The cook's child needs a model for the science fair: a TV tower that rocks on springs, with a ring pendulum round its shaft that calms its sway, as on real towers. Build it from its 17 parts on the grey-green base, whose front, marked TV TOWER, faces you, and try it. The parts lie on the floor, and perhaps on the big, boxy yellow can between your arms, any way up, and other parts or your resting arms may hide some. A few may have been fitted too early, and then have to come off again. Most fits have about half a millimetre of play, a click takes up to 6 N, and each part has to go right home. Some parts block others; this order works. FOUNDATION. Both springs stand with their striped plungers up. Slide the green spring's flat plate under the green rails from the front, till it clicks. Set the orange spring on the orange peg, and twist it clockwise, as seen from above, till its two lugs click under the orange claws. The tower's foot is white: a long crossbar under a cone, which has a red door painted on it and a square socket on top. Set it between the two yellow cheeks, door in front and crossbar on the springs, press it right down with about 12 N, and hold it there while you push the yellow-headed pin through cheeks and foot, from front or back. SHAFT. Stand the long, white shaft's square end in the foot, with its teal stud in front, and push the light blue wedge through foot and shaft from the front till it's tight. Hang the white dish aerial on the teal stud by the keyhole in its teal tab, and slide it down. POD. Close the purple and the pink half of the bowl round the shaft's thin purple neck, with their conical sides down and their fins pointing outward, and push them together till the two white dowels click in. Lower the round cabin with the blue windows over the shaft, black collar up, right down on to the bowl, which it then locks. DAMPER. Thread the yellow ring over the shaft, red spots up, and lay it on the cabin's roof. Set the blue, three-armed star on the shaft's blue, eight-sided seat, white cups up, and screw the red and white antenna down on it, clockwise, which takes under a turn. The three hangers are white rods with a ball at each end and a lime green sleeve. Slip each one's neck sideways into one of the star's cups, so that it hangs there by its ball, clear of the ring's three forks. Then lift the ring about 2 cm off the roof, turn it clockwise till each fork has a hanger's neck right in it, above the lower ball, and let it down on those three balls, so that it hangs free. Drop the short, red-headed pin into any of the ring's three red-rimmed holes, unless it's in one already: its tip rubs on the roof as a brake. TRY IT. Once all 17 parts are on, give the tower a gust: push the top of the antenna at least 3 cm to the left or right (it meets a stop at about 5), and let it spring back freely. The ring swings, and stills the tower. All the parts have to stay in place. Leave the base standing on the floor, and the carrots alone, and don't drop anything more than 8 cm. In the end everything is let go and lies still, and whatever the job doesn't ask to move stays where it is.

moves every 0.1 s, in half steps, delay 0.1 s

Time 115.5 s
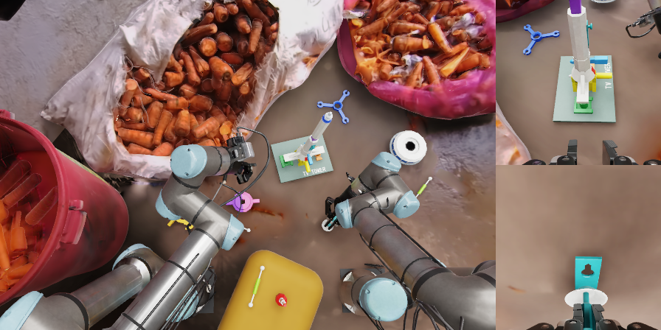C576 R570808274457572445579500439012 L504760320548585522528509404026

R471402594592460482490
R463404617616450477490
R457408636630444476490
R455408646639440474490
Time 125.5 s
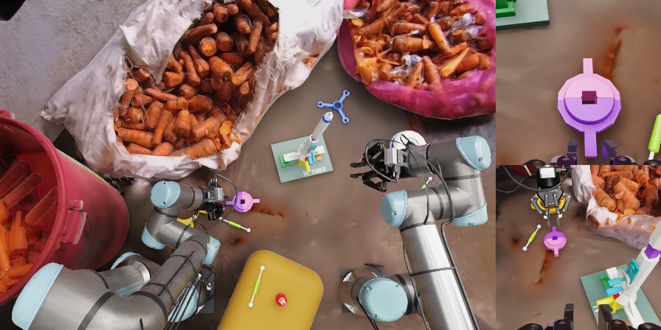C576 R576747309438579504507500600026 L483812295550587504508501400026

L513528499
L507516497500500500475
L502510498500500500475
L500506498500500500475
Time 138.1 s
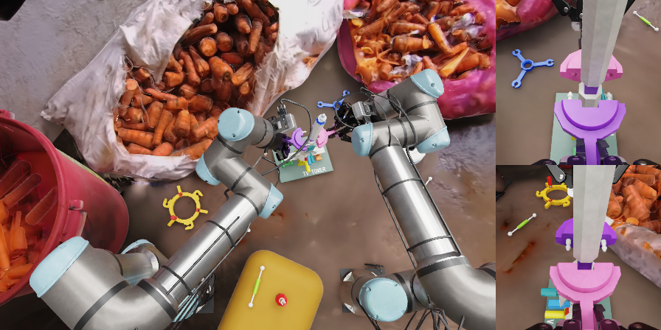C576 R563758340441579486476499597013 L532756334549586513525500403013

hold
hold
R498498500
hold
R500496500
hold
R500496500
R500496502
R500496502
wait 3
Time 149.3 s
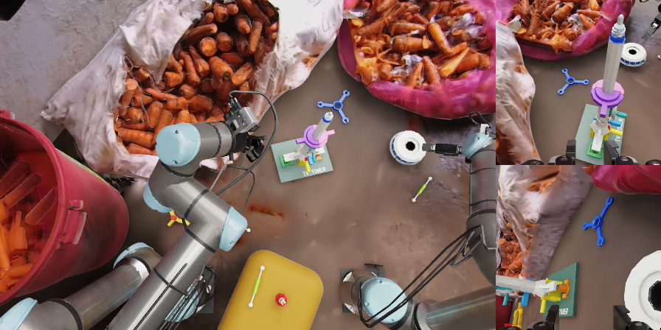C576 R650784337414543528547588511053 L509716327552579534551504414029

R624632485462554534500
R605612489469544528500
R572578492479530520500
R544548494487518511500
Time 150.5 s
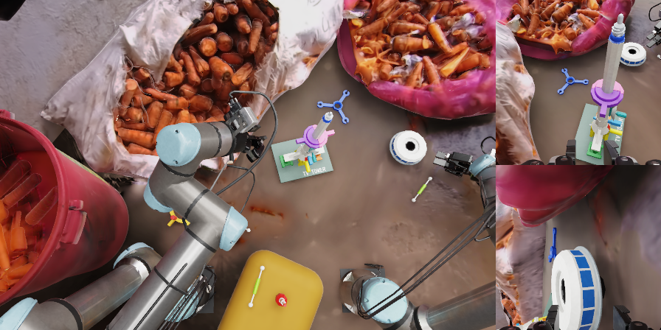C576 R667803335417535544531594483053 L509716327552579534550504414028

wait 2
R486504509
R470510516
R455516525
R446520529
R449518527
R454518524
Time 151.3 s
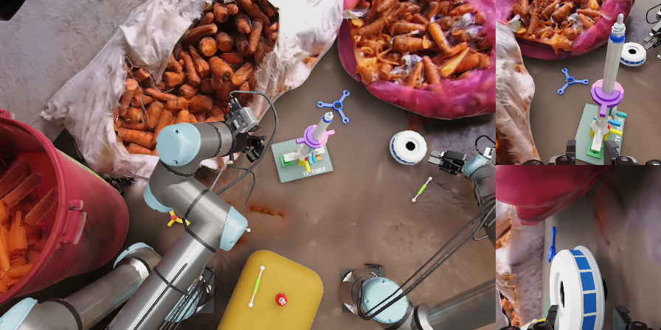C576 R662805338417535544531594484053 L509716327552579534550504414028

R458516521
R463516518
R465516519
R465514517
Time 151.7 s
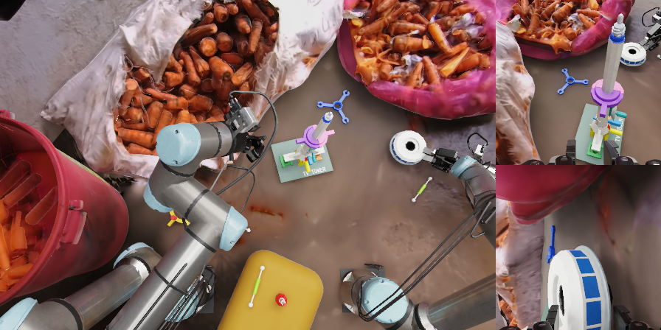C576 R657806340417535544531594484053 L509716327552579534550504414028

R475512513
R482508508
R488500508
R492494506
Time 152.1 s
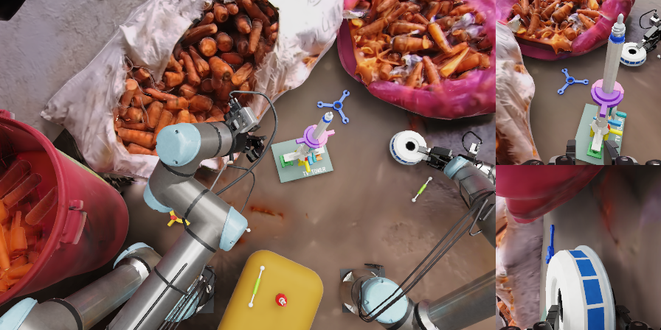C576 R654808342417535544531594484053 L509716327552579534550504414028

R493488505498500500495
R493484505498500500495
R493480505500500500494
R493478505
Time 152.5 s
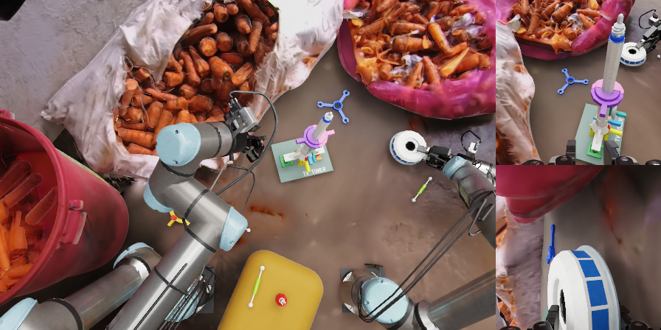C576 R653807342417535543531594483050 L509716327552579534550504414028

R490480506500498500493
R490478506500498500494
R488480508500500500493
R490480508500500500494
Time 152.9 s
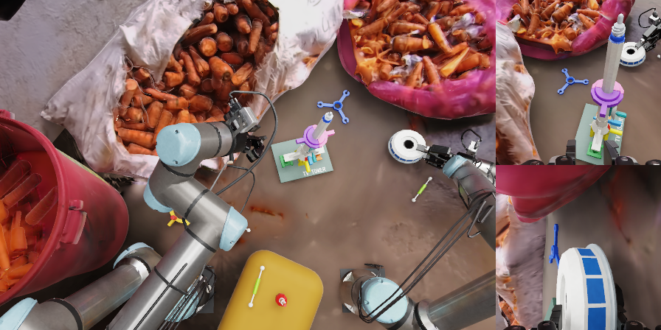C576 R652805342417535543531594483044 L509716327552579534550504414028

R490480508
R488480508
R490484506
R493488505
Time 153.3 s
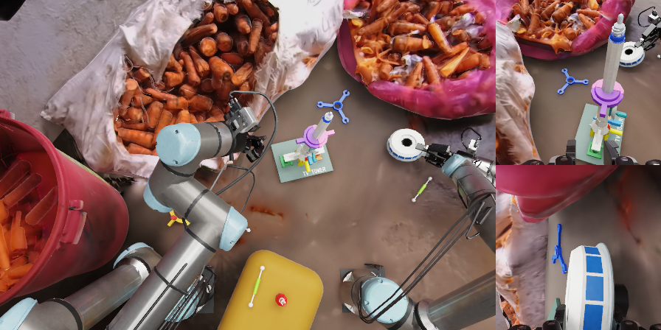C576 R651803343417535543531594483041 L509716327552579534550504414028

R497492503500500498460
R498494502500500498460
R500496502500500498460
hold
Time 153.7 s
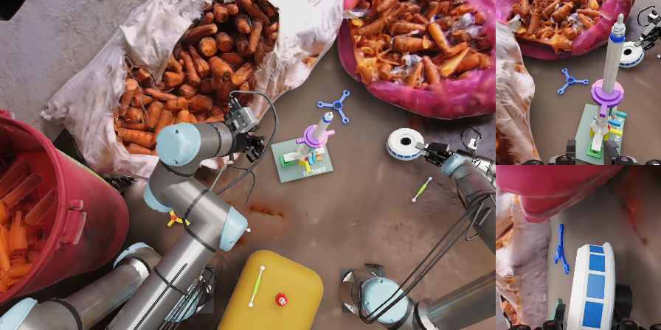C576 R650802344417535543531594483038 L509716327552579534550504414028

R502500500500500500462
R502500500500500500462
R500502500500500500462
R500502500
R502500500
R502500500
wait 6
R500480492 L532500495483514502500
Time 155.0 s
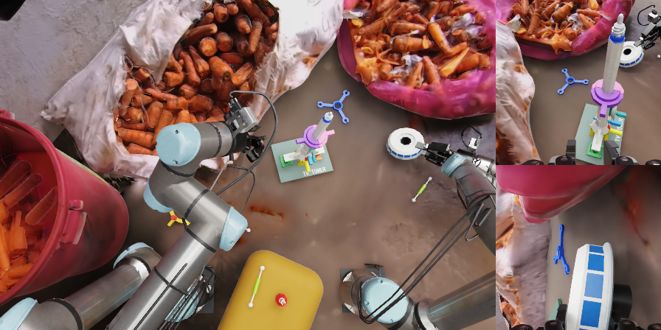C576 R650801344417536543531593483038 L509716327552579534550504414028

R499456485 L561500491468526505500
R499432477 L609502471451536516500
R498414473 L644504454440540528500
R497406469498500502490 L667508431455534543500
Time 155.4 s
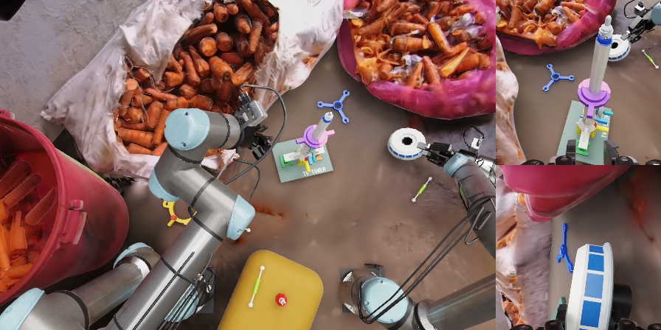C576 R650796342417536543531593483038 L517716325551584517541493409028

R493402468493498503490 L681510414475526556500
R484402464481498504490 L689510407505520559530
R476404462468496507490 L695506409529516554530
R457404455442494512490 L697508409551518538530
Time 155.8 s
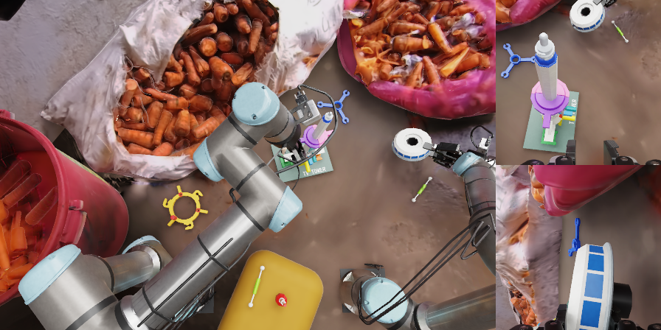C576 R649785338416536541530593478038 L539717316532595504533493406028

R440404449418490516490 L701508410565522523530
R419400439392488523490 L702512406582524502519
R405392431373486527490 L702516402595528487505
R396386425358484530490 L698518403605528470500
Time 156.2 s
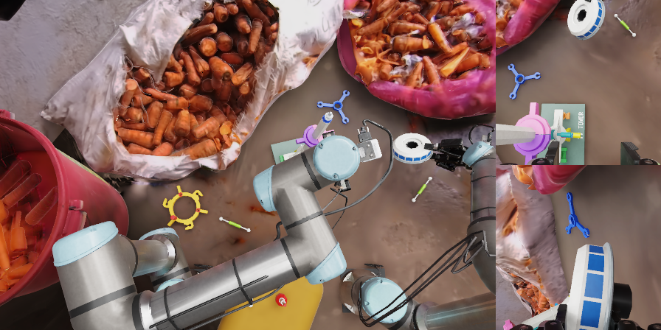C576 R642774332412541523524582448038 L563719305525592529523523405058

R390380422352484530490 L694516402612528458500
R387378421347482531490 L663516412600522455500
R387376421345482531490 L633514421587518458500
R387378421343482532490 L585512441560512469500
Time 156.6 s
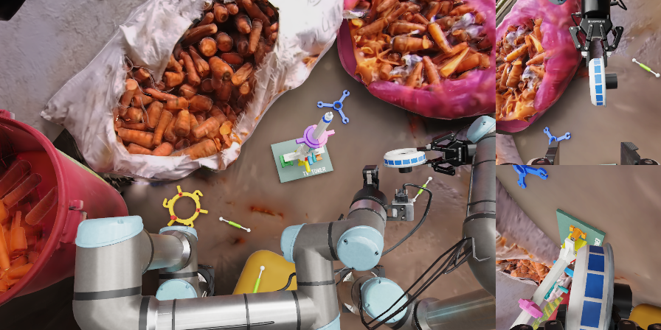C576 R629761323406533493521539410038 L586721295544566561520559422058

R388376424343482532490 L550508462539506480500
R390376426343482532490 L523506479521502490500
R391376428345482533490 L510504490511502496500
R405392440364484529490 L505504495
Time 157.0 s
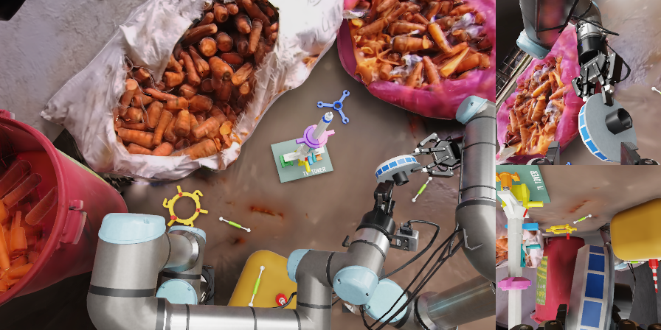C576 R615746313404508472526480406038 L592722291550552569523569431058

R419408449384486523490 L503504497
R444436467420490517490
R464460480449494509490
R480478489472496506490
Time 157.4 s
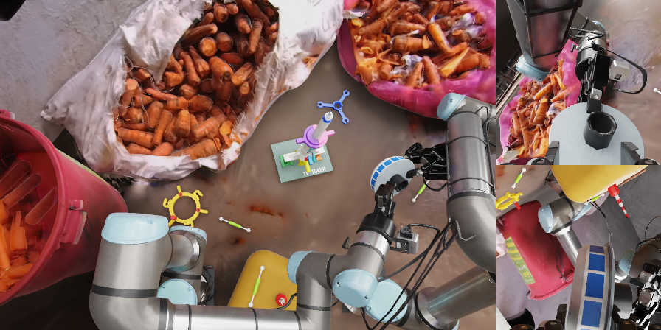C576 R606736308406485468534444424038 L593722290551551569523570432058

R489490495485498503490
R495496497494498501490
hold
hold
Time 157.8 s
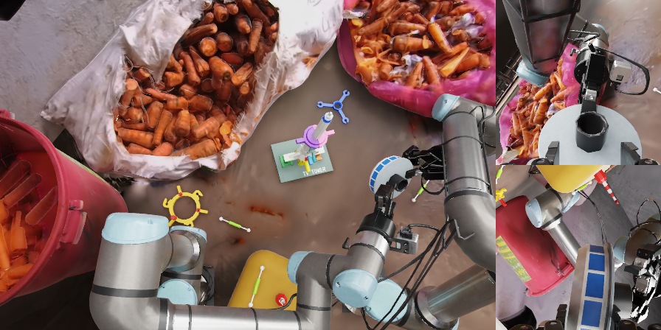C576 R605735307407482469536440428038 L593723290551551569522570432058

hold
L500496502
L500496502
hold
hold
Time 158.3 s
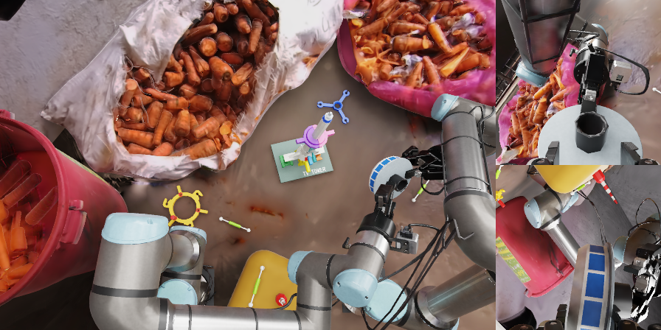C576 R605735307407482468536440429038 L593722290551551569523570432058

hold
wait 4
L516516510508482490500
L534532520519464480500
L544542534519462478500
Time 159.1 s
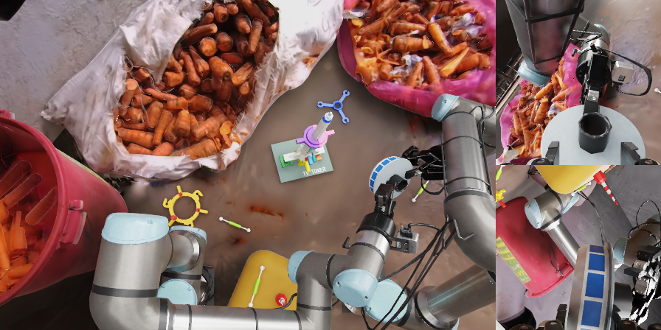C576 R605735307407482468536440428038 L593723291549549572527570434058

L548546544519464480500
L541540546513476487500
L534534549508486492500
L524526538503492497500
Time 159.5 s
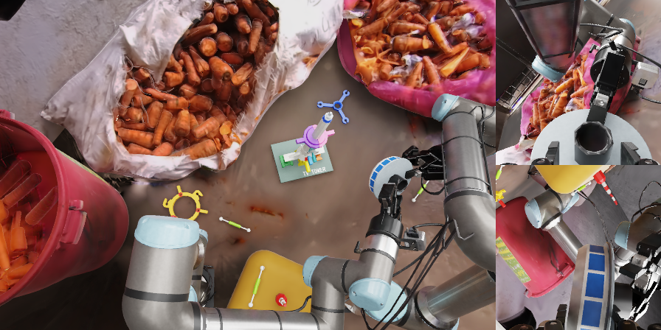C576 R605735307407482468536440428038 L599728296542540582541572444058

L515518526
L509510514500498500460
L505506507500500500460
L503504503500500500460
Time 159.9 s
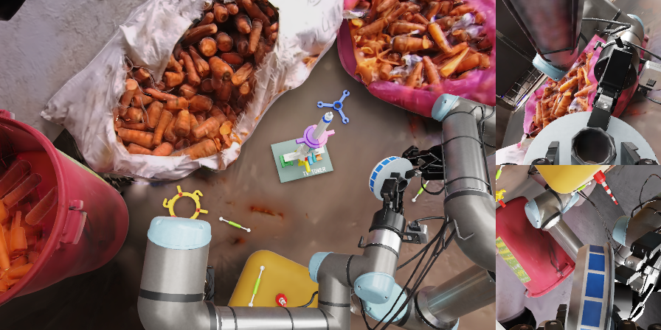C576 R605735307407482468536440428038 L601729299541539582542572445058

L502504502
L502504500500500500460
L500502502500500500462
L500502502500500500462
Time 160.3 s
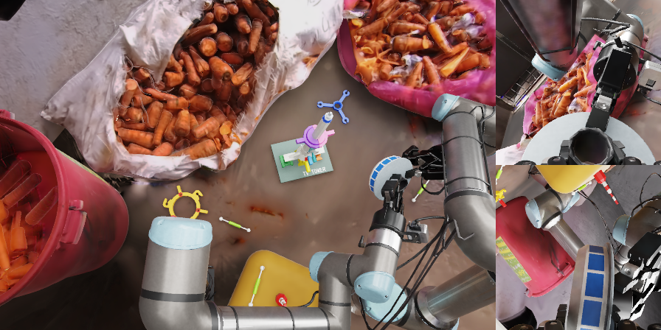C576 R605735307407483469535440428038 L601730299541539582542572445038

L500502502500500500462
R500500498500500502516
R500500498500500502516
R500500498500500502516
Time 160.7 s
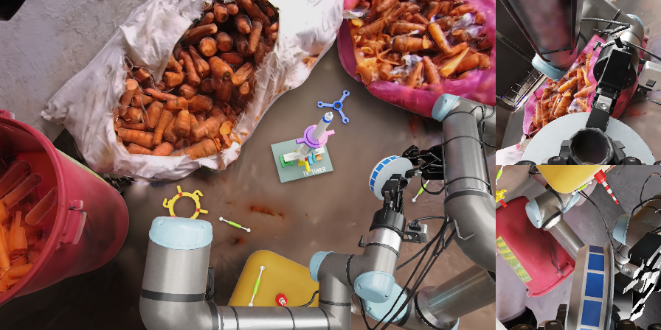C576 R605735307407483469535440428038 L601730299542539582542572445038

R500500498500500502516
R525504508500500500516
R551512518
R585516523
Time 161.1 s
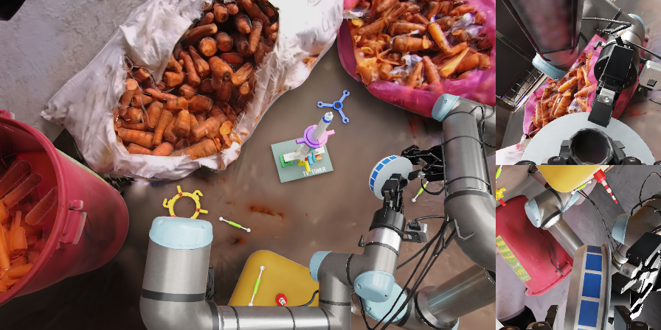C576 R606735307407482469536440428054 L601730300541539582542572445038

R609520525502502500500
R631518503510510502500
R642516479516518504500
R659512452523528505488 L482478514491488494490
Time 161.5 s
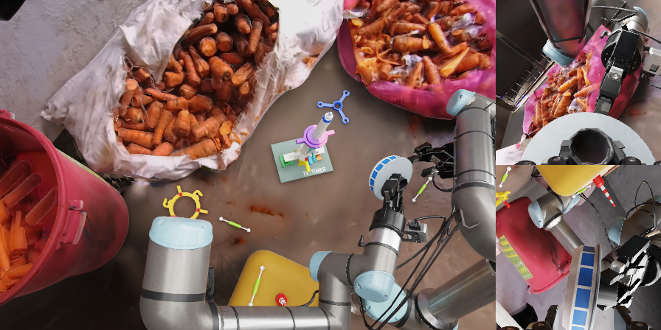C576 R620737309406482470534442426054 L601730300541539582542572445038

R671510432529534507488 L466456533484476488490
R681508418531538507480 L442418565474450480490
R684506410533540507480 L426388592465430474490
R687506405535542508482 L413368614468412470490
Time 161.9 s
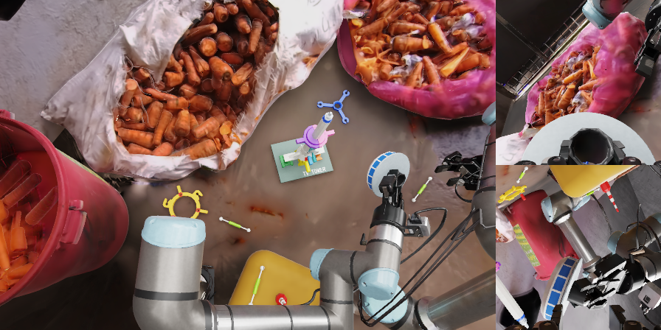C576 R640738301403482482524452416042 L597725304533544584553565446038

R690504403535542508486 L401354629474402470490
R686504404535542508491 L391348637489398465490
R681504407535540508494 L382344643503396462490
R653504420529534507500 L370350647509398453490
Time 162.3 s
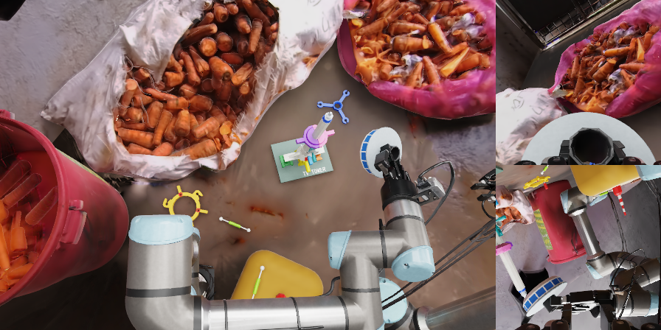C576 R663738290402480497510466407028 L586709319505550587578552465038

R628504432525530506500 L362356647515402444490
R588504454516520504500 L341392622502408429490
R556502472510512502500 L325426596491414414490
R530502484506506501500 L341472560485430421490
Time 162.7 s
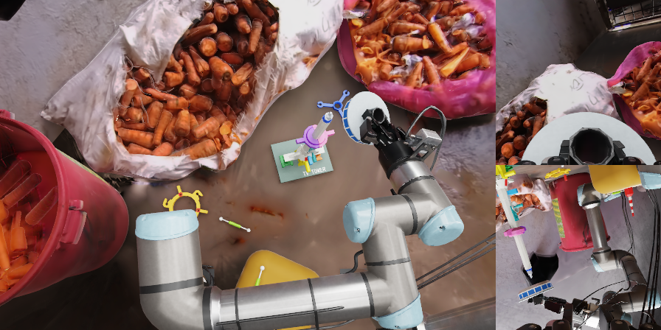C576 R677738283403478506500475403028 L569693335482549585595531502038

R514502491 L363506533481446428490
R507502495 L407514514487464450490
R502502498 L443516506491478469490
R502502498 L471510502494488482490
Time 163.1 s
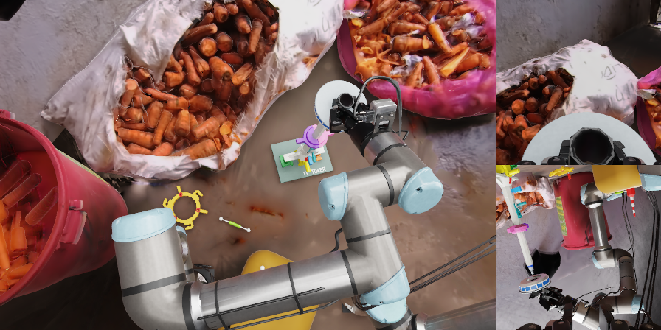C576 R679739282403478506499477403028 L554694339480560578597505522038

L485504501498494491490
L494502501
hold
hold
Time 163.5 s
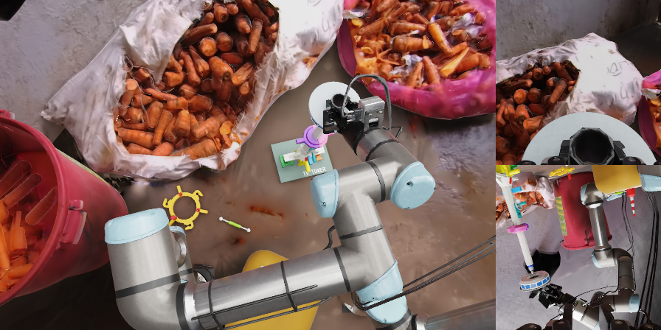C576 R679739282403478506499477403028 L553694340480561576597502524038

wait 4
L502508500
L502516502
L502528502
L500536502
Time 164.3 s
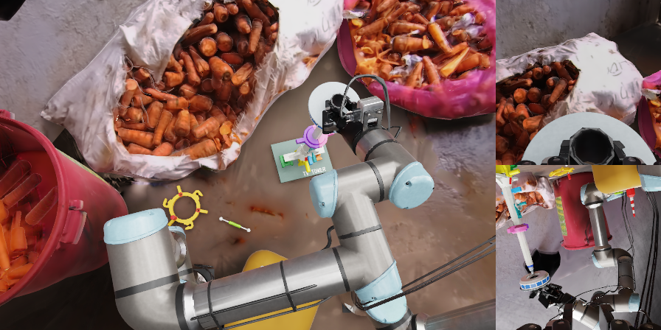C576 R679739282403478506499477403028 L553695340480561576597501524038

L500540502
L498542500
L498544500
L498544500
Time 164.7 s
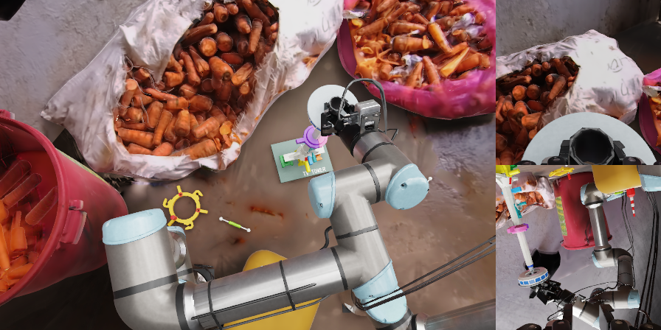C576 R679739282403478506499477403028 L552700340480561576597502524038

L498540500
L500536500
L500528500
L500524500
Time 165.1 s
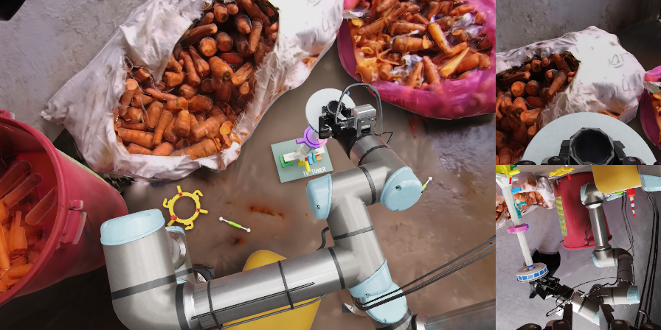C576 R679739282403478506499477403028 L552705340480561576597502524038

L500520500
L500518500
L500518500
L500518500
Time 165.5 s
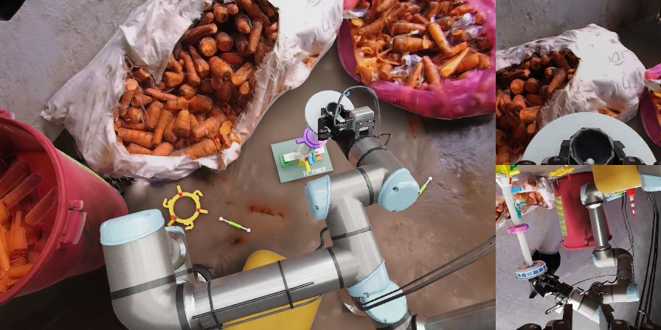C576 R679739282403478506499477403028 L552707340480561576597502524038

L500516500
L498516500
L498512500
L500508500
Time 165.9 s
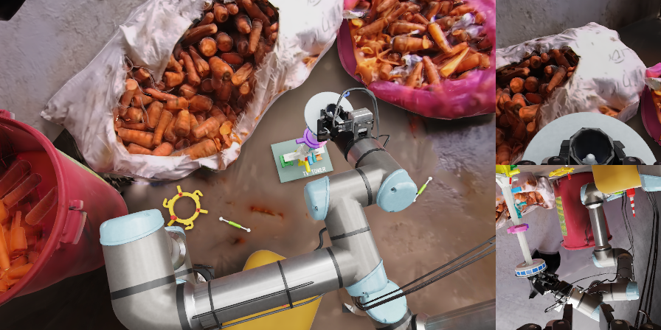C576 R679739282403478506499477403028 L552709340480561576597502524038

L500506500
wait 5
L500514500
L500530500
L498546500
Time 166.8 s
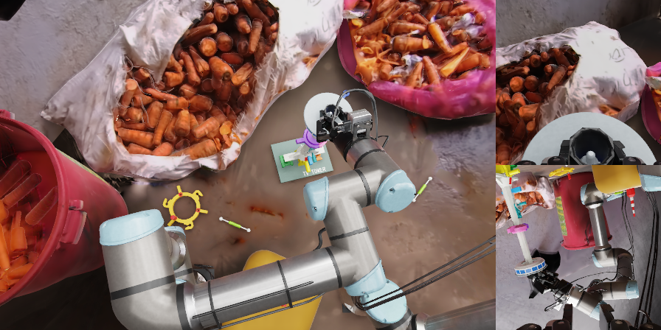C576 R679739282403478506499477403028 L552711340480561576597502524038

L498556500
L498560500
L498562500
L498562500
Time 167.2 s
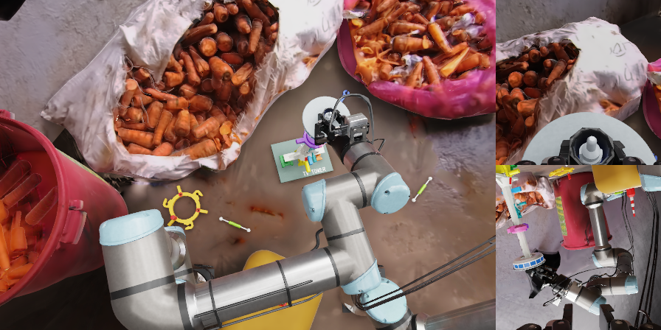C576 R679739282403478506499477403028 L552718340480561576597502524038

L498564500
L498564502
L498566502
L498566502
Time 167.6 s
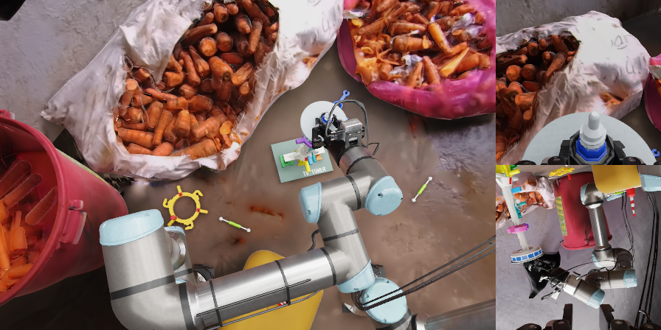C576 R679739282403478506499477403028 L552725340480561576597501524038

L498566500
L498566500
L498568500
L500564500
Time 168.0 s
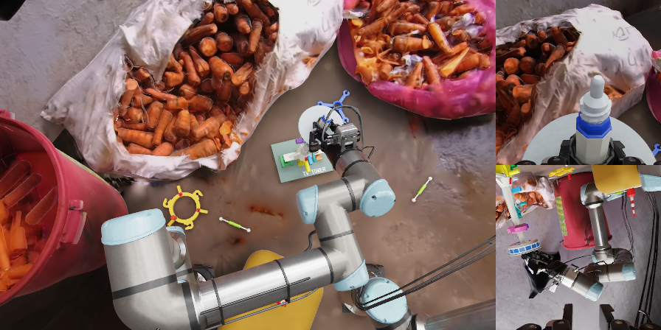C576 R679739282403478506499477403028 L552733340480561576597501524038

L500558500
L500548500
L500536500
L500528500
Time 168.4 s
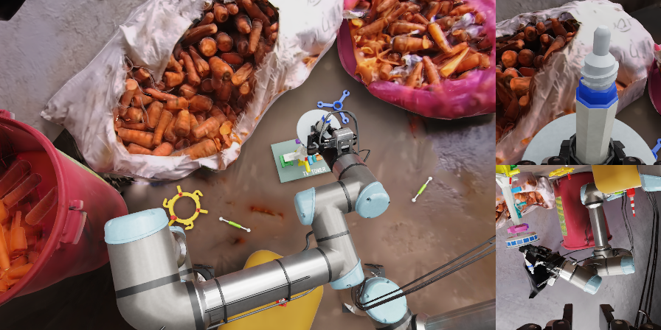C576 R679739282403478506499477403028 L551739340480561576597501524038

L500524500
L500520500
L500520500
L500514500
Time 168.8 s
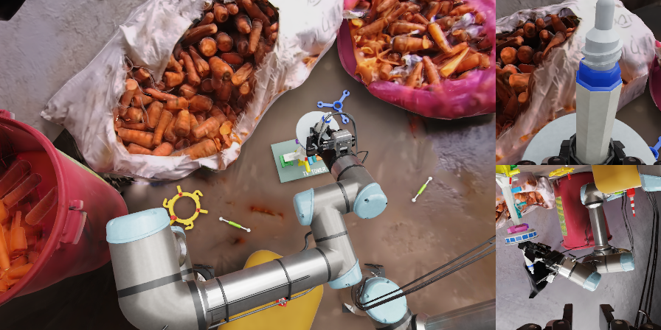C576 R679739282403478506499477403028 L551742340480561576597501524038

L500510500
L500506500
L500504500
hold
